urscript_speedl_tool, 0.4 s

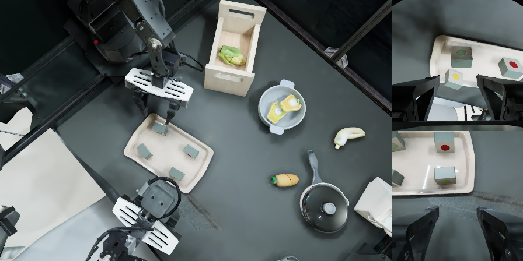R -77 636 -31, 33 82 46, 82 -2 -57, 48. L -106 623 178, -15 90 -41, 94 1 -33, 51. Camera 710, -1 97 22, 100 1 0

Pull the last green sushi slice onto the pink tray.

speedl(in_tool([-0.001, 0.000, 0.001, 0.03, 0.00, -0.02]), a=5) # right
rq_move(44) # right
speedl(in_tool([0.000, 0.000, 0.001, 0.00, 0.00, 0.00]), a=5) # left
rq_move(43) # left
